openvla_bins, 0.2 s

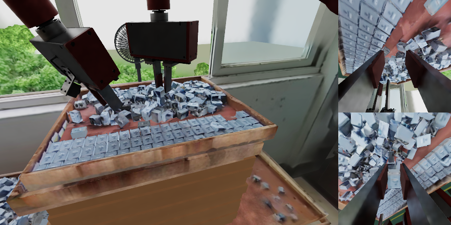R -15 -69 416, 4 85 52, 85 25 -47, 19. L -129 -25 347, 29 64 71, -77 -29 57, 33. Base. Head -14 30. Camera 217, -2 -87 -49

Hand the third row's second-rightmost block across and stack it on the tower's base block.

93 141 117 126 139 135 0 128 128 128 128 128 128 91 128 128 128 128 128
